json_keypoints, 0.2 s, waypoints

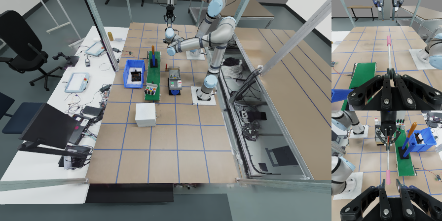R 395 -347 361, 1 43 -90, 100 -3 0, 37. L 396 -153 273, -3 -71 -70, -100 4 0, 11. Camera 461 1142 1032, -4 -49 -87, -100 0 5
{"right": {"points": [393.7, -398.5, 469.1, 366.6, -345.9, 361.0, 423.1, -347.6, 360.8]}, "left": {"points": [399.1, -67.4, 357.6, 380.6, -152.0, 273.1, 411.1, -153.1, 273.0]}}

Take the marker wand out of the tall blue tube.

{"right": {"points": [392.6, -390.6, 451.3, 365.6, -337.9, 343.1, 422.0, -339.6, 342.9]}, "left": {"points": [399.2, -67.6, 357.8, 385.7, -152.2, 273.1, 405.9, -152.9, 273.0]}}
